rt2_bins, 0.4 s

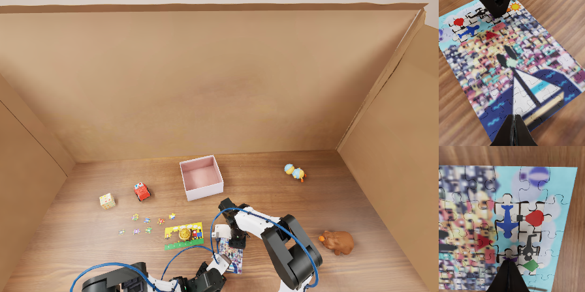R 247 -113 17, -2 -1 -100, 98 -18 -1, 1. L 152 -41 15, 52 -51 -69, -71 -71 -1, 2. Camera -47 -32 909, 70 -3 -72, -6 -100 -1

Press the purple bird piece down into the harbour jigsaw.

0 130 129 133 130 124 128 252 128 128 128 128 128 128 248
